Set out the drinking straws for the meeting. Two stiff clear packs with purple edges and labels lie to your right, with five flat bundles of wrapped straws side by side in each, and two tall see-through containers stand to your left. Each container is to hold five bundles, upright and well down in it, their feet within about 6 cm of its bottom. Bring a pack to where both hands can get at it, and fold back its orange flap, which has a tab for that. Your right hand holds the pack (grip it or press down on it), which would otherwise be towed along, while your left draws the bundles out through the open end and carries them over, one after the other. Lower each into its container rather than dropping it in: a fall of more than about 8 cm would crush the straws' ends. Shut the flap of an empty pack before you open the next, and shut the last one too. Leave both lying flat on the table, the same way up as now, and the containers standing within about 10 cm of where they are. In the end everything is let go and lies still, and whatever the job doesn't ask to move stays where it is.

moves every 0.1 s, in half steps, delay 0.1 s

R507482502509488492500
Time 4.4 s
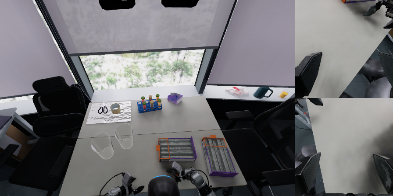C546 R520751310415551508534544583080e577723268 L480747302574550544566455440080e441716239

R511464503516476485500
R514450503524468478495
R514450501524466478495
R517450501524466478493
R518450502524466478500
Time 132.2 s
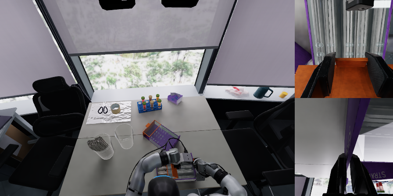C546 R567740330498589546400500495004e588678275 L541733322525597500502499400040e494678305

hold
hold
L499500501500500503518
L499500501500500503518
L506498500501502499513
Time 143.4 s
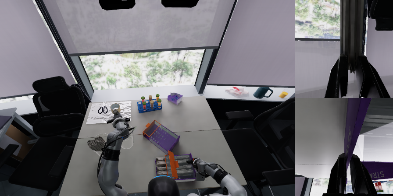C546 R566740330497589546400499495004e588678275 L451654367465538586407501462008e456651288

R506500500 L481496512507502505492
R506500500 L482494513507502505492
R506500500 L484494509507502505492
R506500500 L486492505506498503492
R506500500 L491494502
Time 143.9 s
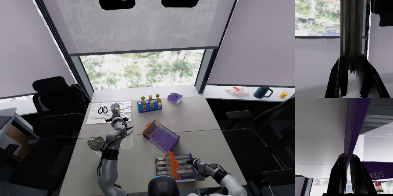C546 R566740330497589546400499495004e588678275 L448655370467534588406499465008e455652289

R506500500 L496494501
R506500500 L494494500
R506500500 L494494500
R506500500 L496494501
R506500500 L497494500
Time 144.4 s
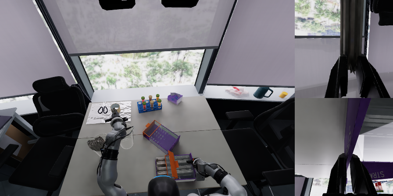C546 R566740330497589546400499495004e588678275 L448655370466534588406499465008e455653289

R506500500 L497496500
R506500500
R506500500
R506500500
R506500500
R506500500
R506500500 L499528501
R506500500 L496558504497500497492
R506500500 L498576504
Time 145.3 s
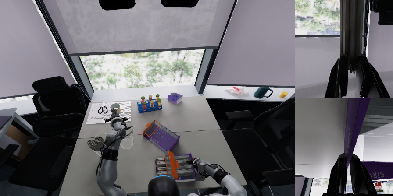C546 R566740330497589546400499495004e588678275 L447656370466533588407499464008e454653288

R506500500 L504580507496504498492
R506500500 L503580506497504497492
R506500500 L504568504
R506500500 L504568504499502499492
R506500500 L503572506499502499492
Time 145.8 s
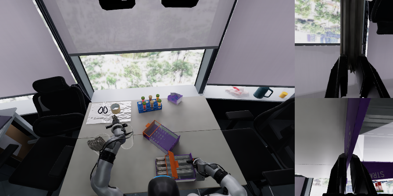C546 R566740330497589546400499495004e588678275 L445673371467536587407501464008e446659288

R506500500 L501556504
R506500500 L503552503499502499492
R506500500 L501558504497502497492
R506500500 L496570501499502496492
R506500500 L494564500500502494492
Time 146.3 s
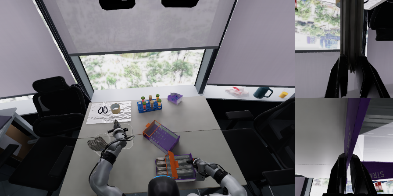C546 R566740330497589546400499495004e588678275 L444688372467539586407501464008e443663289

R506500500 L494552497505502493492
R506500500 L489546497505502493492e482530498
R506500500 L494536497505502493492
R506500500 L496526498505502493492
R506500500 L503510500506504495492
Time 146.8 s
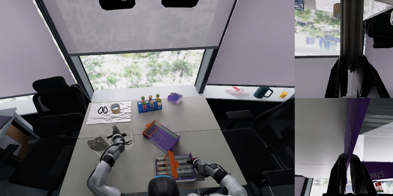C546 R566740330497589546400500495004e588678275 L440700370468541585407504463008e440669289

R506500500 L506510500504504496492
R506500500 L503502500504502496514
R506500500 L506500500503502497513
R506500500 L506498500501502499510
R506500500 L506500500
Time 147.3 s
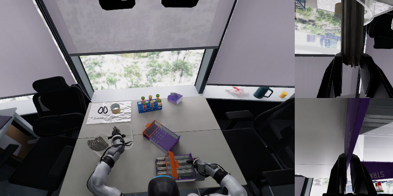C546 R566740330497589546400500495004e588678275 L440702370469539587407507464019e439670289

R506500500 L506500500
R506500500 L506500500
R506500500 L515488475493496490500
R506500500 L522474447488490481500
R506500500 L527468432484486477500
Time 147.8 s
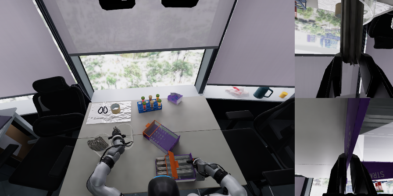C546 R566740330497589546400500495004e588678275 L440700368469540586408509463020e439670287

R506500500 L540484428479486473500
R506500500 L547496427476484471500
R506500500 L539504448481488476500
R506500500 L543520458480486475500
R506500500 L550534463479482473500
